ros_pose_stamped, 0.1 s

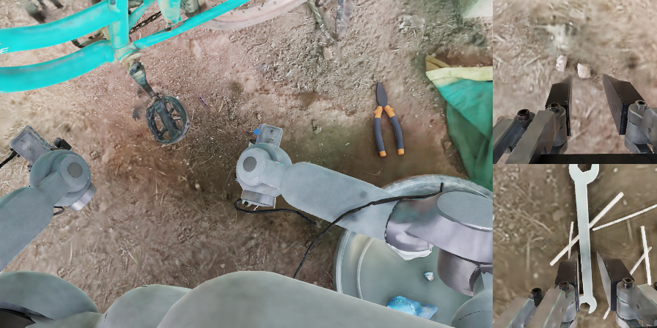R 350 105 15, 13 8 -99, 6 -100 -8, 19. L 267 555 77, 25 52 -82, 91 -42 0, 27. Camera 100 46 1192, 23 7 -97, 29 -96 0
right_pose: {position: {x: 0.3503, y: 0.1046, z: 0.0154}, orientation: {x: -0.997, y: -0.029, z: -0.066, w: 0.040}}
right_gripper: {position: 0.0189}
left_pose: {position: {x: 0.2666, y: 0.5554, z: 0.0769}, orientation: {x: -0.805, y: -0.512, z: -0.254, w: 0.159}}
left_gripper: {position: 0.0268}

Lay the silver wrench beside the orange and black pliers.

right_pose: {position: {x: 0.3494, y: 0.1055, z: 0.0134}, orientation: {x: -0.997, y: -0.030, z: -0.066, w: 0.040}}
right_gripper: {position: 0.0000}
left_pose: {position: {x: 0.2666, y: 0.5554, z: 0.0769}, orientation: {x: -0.805, y: -0.511, z: -0.254, w: 0.160}}
left_gripper: {position: 0.0278}
